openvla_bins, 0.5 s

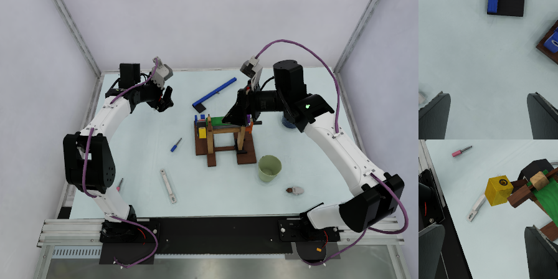R 59 -75 782, -90 -3 44, 40 -46 79, 58. L -163 -156 1008, 59 -23 78, 69 65 -33, 57. Camera 961, -3 -50 -87

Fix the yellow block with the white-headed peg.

128 128 128 128 128 128 177 105 113 171 91 91 77 170
